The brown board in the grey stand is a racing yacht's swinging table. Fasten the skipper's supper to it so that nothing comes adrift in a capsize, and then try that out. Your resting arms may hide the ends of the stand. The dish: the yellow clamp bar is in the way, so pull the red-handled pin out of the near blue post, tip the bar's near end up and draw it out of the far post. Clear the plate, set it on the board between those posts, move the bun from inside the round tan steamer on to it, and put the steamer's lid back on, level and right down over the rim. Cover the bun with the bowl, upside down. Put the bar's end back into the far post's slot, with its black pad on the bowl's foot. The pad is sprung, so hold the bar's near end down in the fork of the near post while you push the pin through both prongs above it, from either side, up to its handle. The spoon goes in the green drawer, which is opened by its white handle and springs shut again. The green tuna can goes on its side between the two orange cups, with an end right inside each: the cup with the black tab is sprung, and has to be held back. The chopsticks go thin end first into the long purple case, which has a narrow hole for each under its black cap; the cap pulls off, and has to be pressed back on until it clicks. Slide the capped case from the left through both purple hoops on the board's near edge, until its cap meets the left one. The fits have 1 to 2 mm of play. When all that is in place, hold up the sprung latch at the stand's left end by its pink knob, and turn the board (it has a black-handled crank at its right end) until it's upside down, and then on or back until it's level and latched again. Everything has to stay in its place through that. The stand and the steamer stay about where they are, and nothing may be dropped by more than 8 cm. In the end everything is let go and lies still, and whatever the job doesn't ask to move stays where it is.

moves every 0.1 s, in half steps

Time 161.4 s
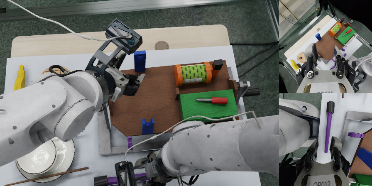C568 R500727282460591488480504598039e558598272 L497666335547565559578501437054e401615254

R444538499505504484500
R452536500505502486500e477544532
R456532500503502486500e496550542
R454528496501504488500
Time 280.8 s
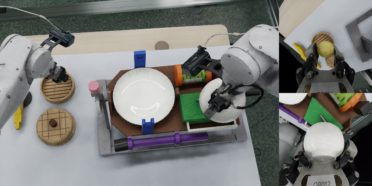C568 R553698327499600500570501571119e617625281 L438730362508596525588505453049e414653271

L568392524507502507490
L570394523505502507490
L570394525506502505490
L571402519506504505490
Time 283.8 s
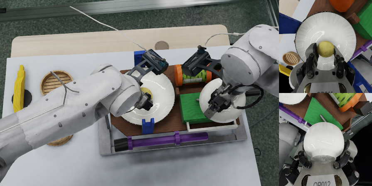C568 R553698327499600500570501571119e617625281 L503719338528592529572501431048e420652276

L500510498
L500500500
L500500500
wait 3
L500500500500500500516
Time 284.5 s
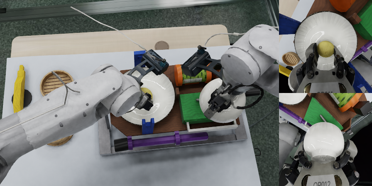C568 R553698327499600500570501571119e617625281 L503720338527592529572501430049e421652276

L500500500500500500516
L500500500500500500513
hold
hold
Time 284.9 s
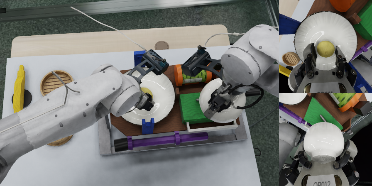C568 R553698327499600500570501571119e617625281 L503720338527592529572501430062e420652276

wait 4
L491472505
L485444511
Re490474495 L481416508502498500500
Re487466493 L482406498502496500500
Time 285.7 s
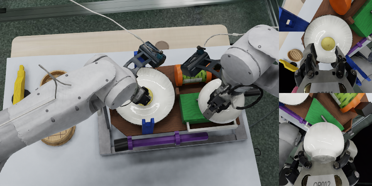C568 R553698326498600499570502571119e616623280 L500708339527592528572500431062e418647275

R506498503 L480396480502492500500
L477390466500490500500
L465404447500490500500
Re485468493 L452420435502490500500
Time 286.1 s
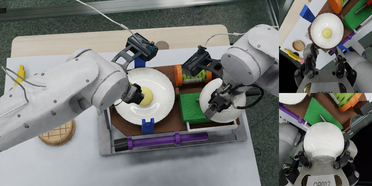C568 R553698326498600499570502571119e615620280 L493689330524593529578500437062e411639270

Re481462490 L436446428500492500500
R508498503 L428460427500492500500
R481498508502498500490 L417492444500490502500e437476420
R454496516504494502490 L415516460502492502500e443484416
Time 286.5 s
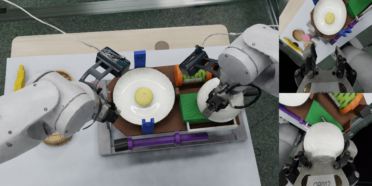C568 R550698328498600500569501572119e611615280 L478684317522593531581500442062e399635256

R427492525505490507490e444486523 L406550479500492504500
R411490532505486509490e433488526 L403570489498492502500
R410488536505486507490 L402584495496490502500
R408488536505488509490 L408586499496490502500
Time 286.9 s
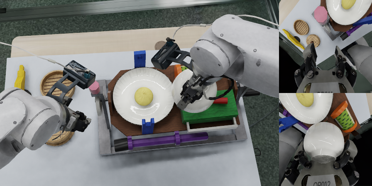C568 R532696334493600504562502579119e598614285 L459697316519593532584501446062e391637242

R409490534505488509490 L413592506494490501500
R409490532505486509490 L415596510494490501500
R432492524503490506490 L420602515496490502500
R456494516504496504490 L424604517496490502500
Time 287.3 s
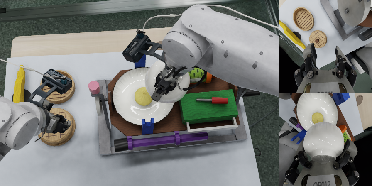C568 R517694339488599506555502583119e587616288 L443716320517593532587501451062e389641237

R481498510 L434596514496490502500
R494500503 L442586515496492502500
L461562510496496502500
Re491486493 L471544505498496502500
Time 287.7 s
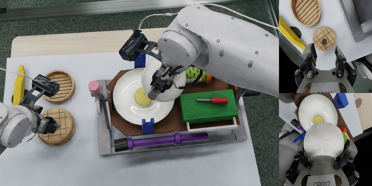C568 R515694339487599506555502584119e586616289 L433730323514594531590501456062e389644238

Re491486493 L488520503
R504498504 L494510497
hold
hold
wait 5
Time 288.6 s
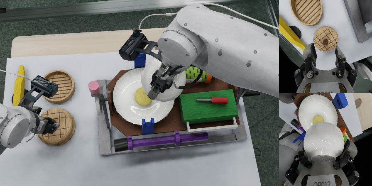C568 R515694340487599507555502584119e585615288 L432732323514594531590501456062e389644238

R476516498495498491490 L502518502485500507477
R452532494489498485490 L502534504469500513477
R443544491488498483490 L505536511473498512486
R448544495488500483490 L501532512483498508500
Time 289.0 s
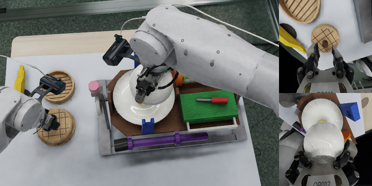C568 R506699338498600500554501584119e570620290 L433739324507599515590500456041e394648249

R466550499493502491490 L497532506491498505500
R482556500496502498490 L502530504
R500558500e482520502 L500518500
R500558498e486518503 L498506498
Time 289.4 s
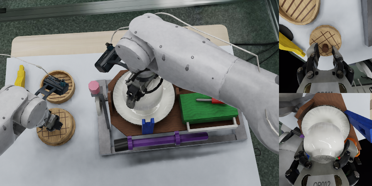C568 R502710338499600497555503584119e562626291 L433743325506599512590500456041e396650252

R506558501
R504558496
R502544496
R502528496
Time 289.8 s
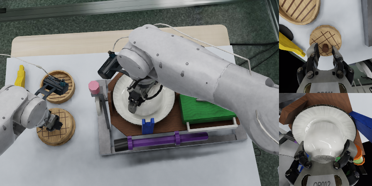C568 R503720338500600497554502584119e561630292 L433743325506599512590500456041e396650252

R500518498
R500516498
R502510500
R502504500
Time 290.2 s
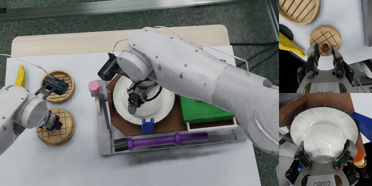C568 R503721338500600497555503584119e561632293 L433743325506599512590500457041e396650252

hold
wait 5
R500502498500500498514 L500500500500500500460
R500502498500500498508 L500500500500500500460
R500502498500500500506 L500500500500500500473
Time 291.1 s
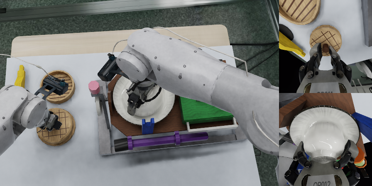C568 R503722338501600497554502584124e560631292 L433743325505599512590500457022e396650252

L500500500500500500478
L500500500500500500478
L500500500500500500478
hold
R500468500
R500438500
R498420504 L500478500
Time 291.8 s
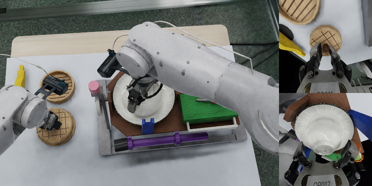C568 R503716338501600497555502584125e561629292 L433743325505599512590500457022e396650252

R498420502 L500456500
R528428497499502516500 L503444510
R559432495497506532500 L504444518
R593444491498504538500 L501464552
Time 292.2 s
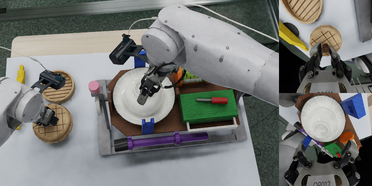C568 R511700338486599496556511582125e579619290 L432734327505599512590501457022e396647253

R602454481500498540500 L498480584
R614476478507482531500 L497488600
R616492481514468523500 L495488602
R616504479519460516500e636538444 L495488600
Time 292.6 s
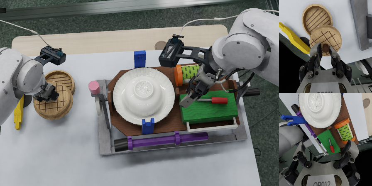C568 R535696335466594500538514592125e611618281 L431732345505599512590501456022e406648265

R618510481523458514500e626554437 L495488600
R600510479519462514500 L497498572
R592508482517466512500 L498508546
R563504488513476509500 L498520520
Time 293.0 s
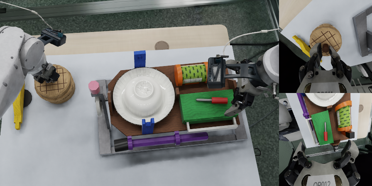C568 R554697332459591502512503599125e630627269 L430732358505599512590501457022e416650274

R543504492508486505500 L501526506
R516502495504492502500 L502518498
Re506514499 L502508498
hold
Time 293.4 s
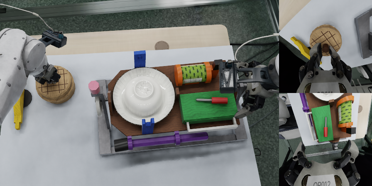C568 R559698331456590503506499600125e635631266 L430735358505599512590501457022e418652275

hold
hold
hold
hold
R500506500500500500460 L504500500
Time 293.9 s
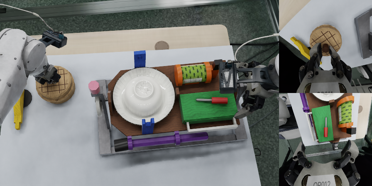C568 R559698331456590503506499600119e635632266 L430735358505599512590501457022e418652275

R500512502500500500460 L504502500502502498490
R500510502498500500460 L504502500
R500510502498502500460 L500504498
R500512504500502500460 L500504500
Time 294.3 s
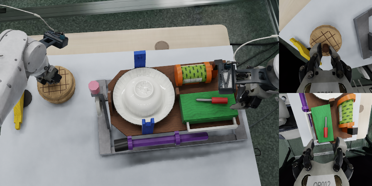C568 R559700331456590503506500600060e635632266 L431736359506599513590500456022e418652275

R500510502500500500467
R500510502500500500482 L498504500
R500512504500502500493 L500504500
R500510502
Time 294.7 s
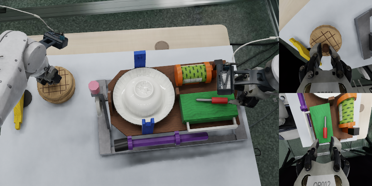C568 R559702332456590503507500600035e634633267 L431736359506599513590500456022e418652275

R500510502 L500504500
R500512504 L500506500
R500510502 L500504500
R500506502 L500504500
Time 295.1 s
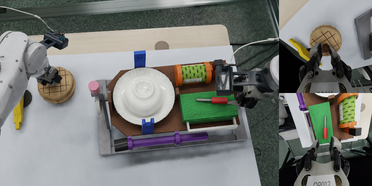C568 R559704332456590503507500600035e634634267 L431737359506599513590500456022e418653275

L500506500
L500508500
L500508500
L500504500
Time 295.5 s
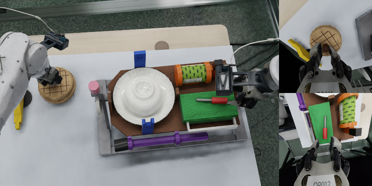C568 R558704332456590503507500600035e634634267 L431738359506599513590500456022e419653275

hold
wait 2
L498502498498500502520
L498500498498500502520
L500500500500500500516
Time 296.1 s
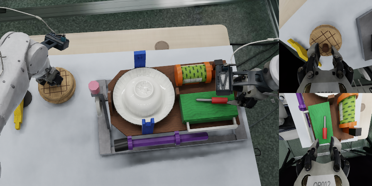C568 R559704332456590503507500600035e634634267 L431739359506599513590500456038e419653275

hold
hold
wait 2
L496478498
L492456497500498500500
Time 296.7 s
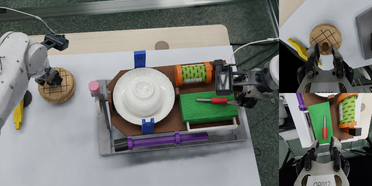C568 R559704332456590503507500600035e634634267 L431738358506599512590500456040e418653275

L464454495502484504500
L439466486503472508500
L416488474503462506500
L406502471504458502500
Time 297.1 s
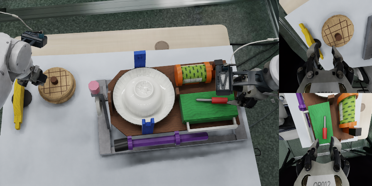C568 R559704332456590503507500600035e634634267 L419731355499599515596505473040e411649270

L412518470502456496500
L422526473503456492500
L444522481503468494500
L459514486502478496500
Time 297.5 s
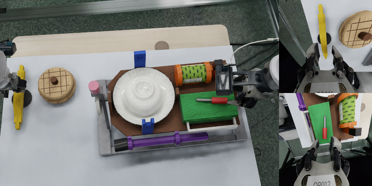C568 R559704332456590503507500600035e634634267 L402736349497599516600502504040e405651263

L484506497502490498500
L494500499
hold
hold
L499522512
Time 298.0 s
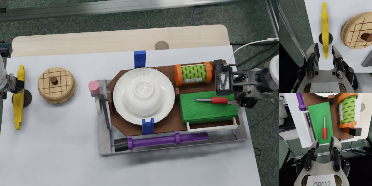C568 R559704332456590503507500600035e634634267 L401737350497598517600501506040e405652263

L498546522
L499550512
L496538504
L496530500
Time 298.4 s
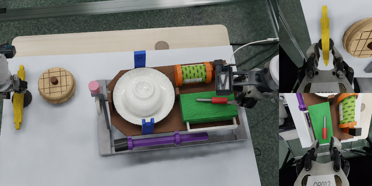C568 R559704332456590503507500600035e634634267 L401745352498598517600501507040e410656267

L500530500
L500520498
L500508498
hold
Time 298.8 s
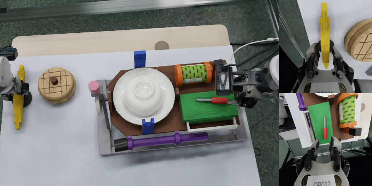C568 R559704332456590503507500600035e634634267 L401748352498599517600501507040e411658268

hold
L500500500500500498460
L500500500500500498460
L500500500500500500473
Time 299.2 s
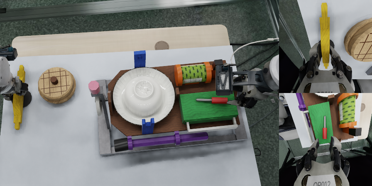C568 R559704332456590503507500600035e634634267 L401748352498599517600501506024e411657268

L500500500500500500477
L500500500500500500477
L500500500500500500477
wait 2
L502478498
L502456496498498500490
L511426491494498499490
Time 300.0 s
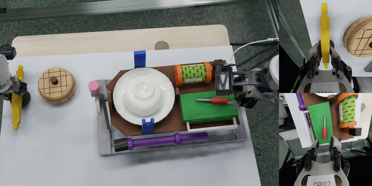C568 R559704332456590503507500600035e634634267 L401743350497599514600502507024e409655267

L522408482488500499490
L530396477486500497490
L533390473484498497490
L533388469482498496490
